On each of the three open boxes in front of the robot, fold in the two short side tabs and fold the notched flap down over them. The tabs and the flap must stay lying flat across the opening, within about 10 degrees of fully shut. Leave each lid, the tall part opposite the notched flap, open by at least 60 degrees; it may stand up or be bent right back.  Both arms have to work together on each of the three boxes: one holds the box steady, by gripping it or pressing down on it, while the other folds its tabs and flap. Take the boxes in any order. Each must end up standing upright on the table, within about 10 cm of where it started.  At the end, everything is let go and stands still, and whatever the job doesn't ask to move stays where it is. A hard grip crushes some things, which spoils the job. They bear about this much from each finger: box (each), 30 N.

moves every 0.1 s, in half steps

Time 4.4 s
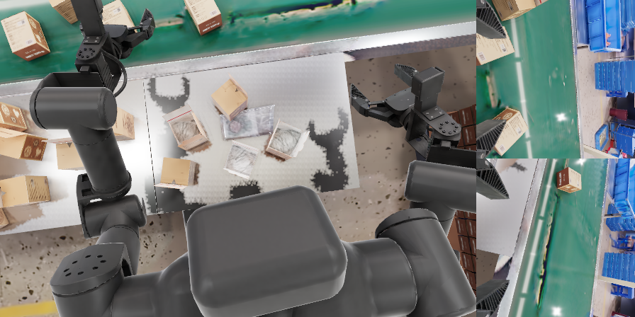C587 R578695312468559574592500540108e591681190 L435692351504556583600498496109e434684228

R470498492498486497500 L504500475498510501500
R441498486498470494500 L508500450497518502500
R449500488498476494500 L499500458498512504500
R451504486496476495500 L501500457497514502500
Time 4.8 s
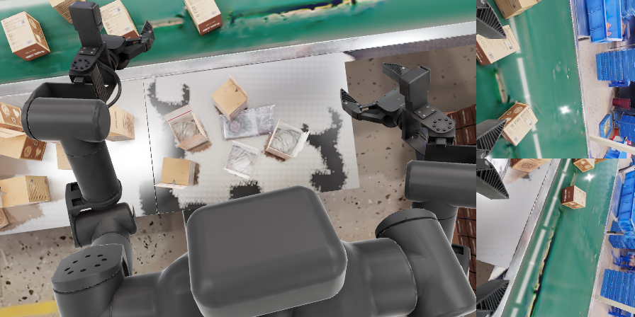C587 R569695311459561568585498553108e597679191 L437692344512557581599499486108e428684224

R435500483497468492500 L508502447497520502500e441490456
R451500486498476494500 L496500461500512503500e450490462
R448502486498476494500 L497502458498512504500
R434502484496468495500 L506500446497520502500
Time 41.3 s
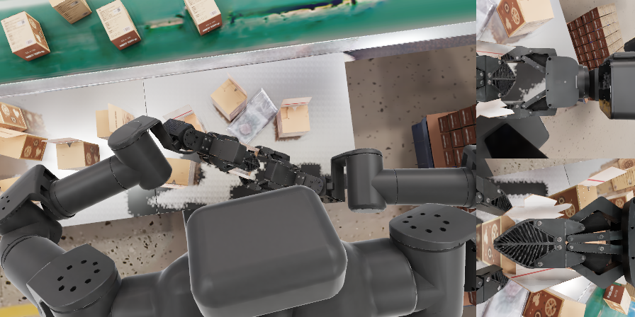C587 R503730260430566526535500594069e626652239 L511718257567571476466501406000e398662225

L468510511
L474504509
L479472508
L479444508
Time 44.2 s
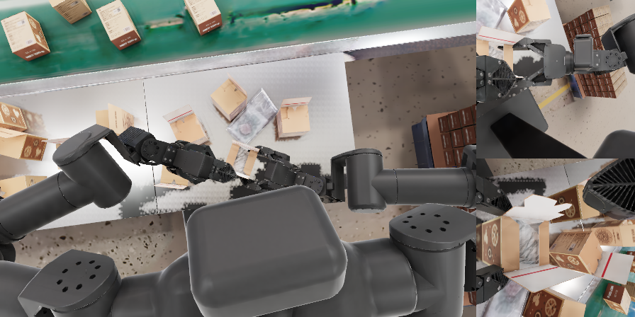C587 R503730260430566526535500594069e626652239 L497699248567571477466501406000e385646215

L485532452
L494548472
L508544504
L517532530
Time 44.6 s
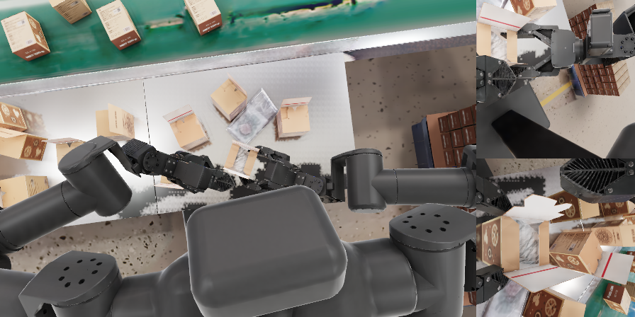C587 R503730260430566526535500594069e626652239 L496706245567571476466500406000e385647212

L525522548
L524520554
L520528552
L516538545
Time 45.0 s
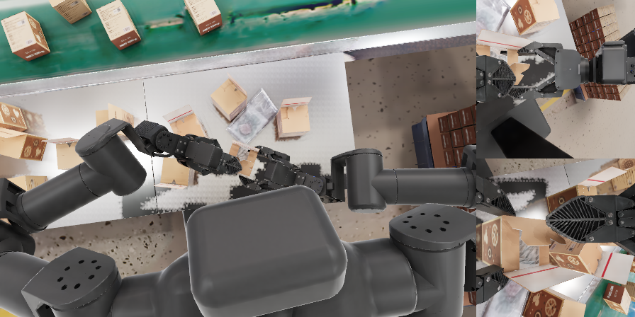C587 R503730260430566526535500594069e626652239 L501711255567571476466501406000e390655219

L511540532
L508538521
L505530514
L503524508
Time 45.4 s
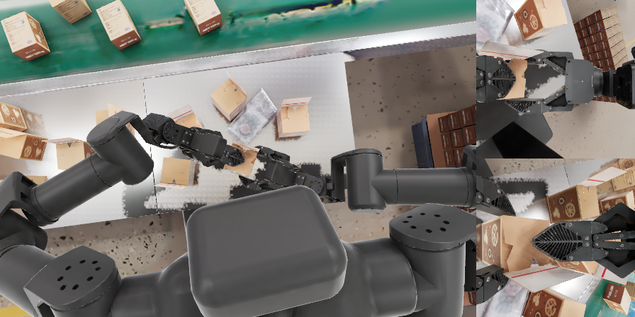C587 R503730260430566526535500594069e626652239 L502717260567571476466501406000e393658222

L501516502
L502512499
L502508499
L502506499
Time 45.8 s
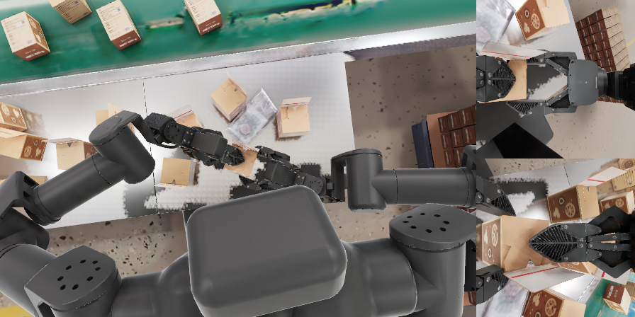C587 R503730260430566526535500594069e626652239 L502719260567571476466500406000e394658222

L489468498
L479432498
L466404505
L460398507
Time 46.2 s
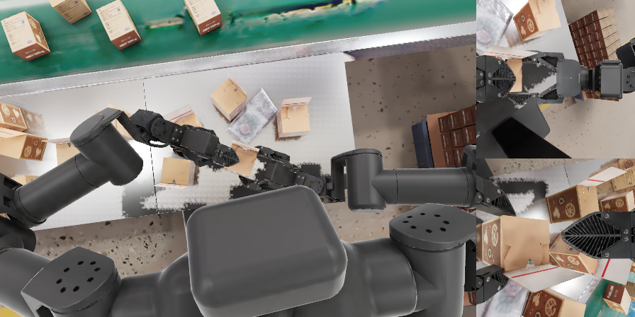C587 R503730260430566526535500594069e626652239 L498705259567570475466499406000e390653221

L474438509
L490482507
hold
hold
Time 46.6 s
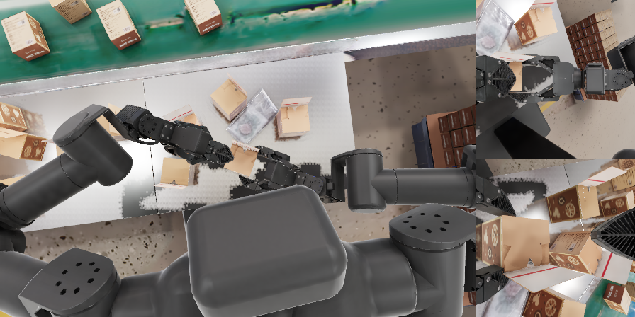C587 R503730260430566526535500594069e626652239 L496700260567571476466501406000e388649220

R500500500499498498523 L490492503
R500500500499498498523 L479484508
R510478503501500502519 L472478513
R522460499501500502508 L472478516
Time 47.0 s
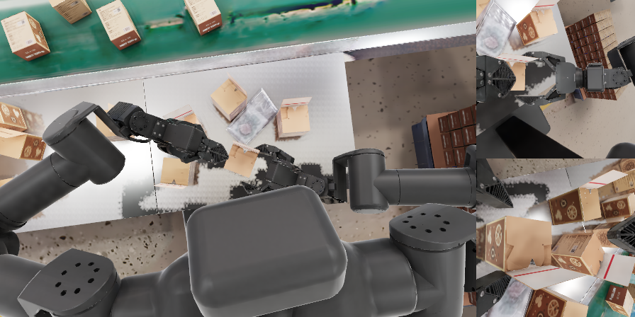C587 R505729259430567525534501594091e627649238 L492696261567570476466500406000e386647219

R537450493 L475482513
R539440492 L479486512
R541438492 L480488510
R526456496 L486492508
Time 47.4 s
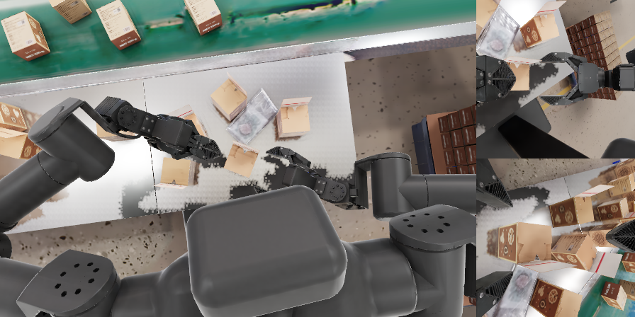C587 R513719256430568524534501594091e634637234 L488693263567571476466500406000e385644218

R522462499505500506500 L484490509
R519458499507500513500 L483488507
R523468491503500510500 L481488511498498501500
R513484491 L487492507
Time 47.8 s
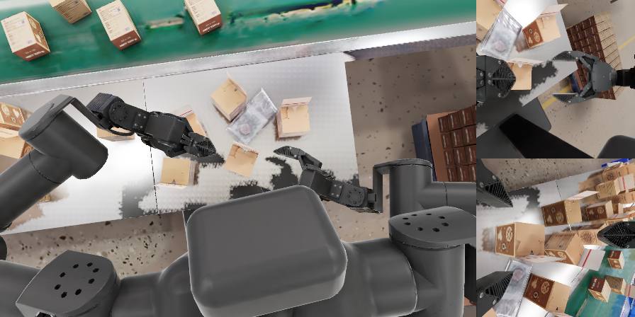C587 R517712256426562527534500594091e637627231 L486691264567570475466500406000e384642218

R511486495500500503500 L490494507
R508480494502500506500 L489494505
R509480496 L490494507
R510488493500500503500 L492496506
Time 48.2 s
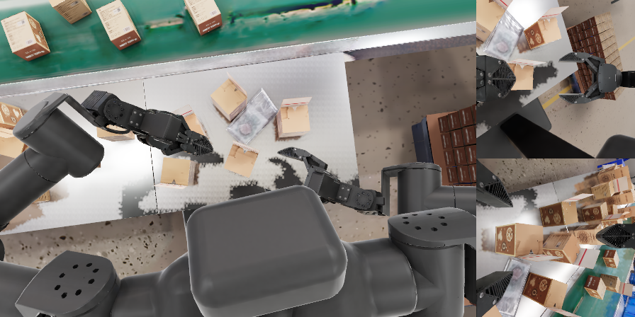C587 R518709255424559528534500594091e638622229 L484690265567570476466499406000e383641217

R506486495501498504500 L492496503
R506490495 L492496503
R509492499501500502500 L492496506
R506488498501500504500 L494496505
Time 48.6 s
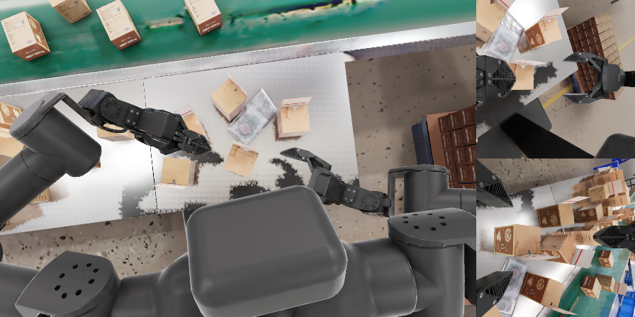C587 R520706255422557528534500594091e638619228 L483689265567570476466499406000e383641217

R504492499 L494496505
L497498502
hold
hold
